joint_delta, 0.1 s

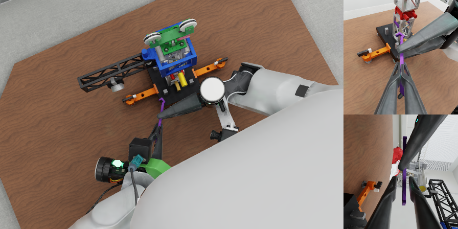R joints -44 -24 67 35 -49 -27 -44, 262 -1 107, 9 99 -14, -4 14 99, 17. L joints -48 37 -94 -12 -68 36 -13, 248 23 110, 71 -59 -39, -59 -80 13, 3. Camera 151 45 817, 15 -8 -99, -45 -89 0

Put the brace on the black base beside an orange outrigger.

R498503500501498501503499 L500500500500500500500497
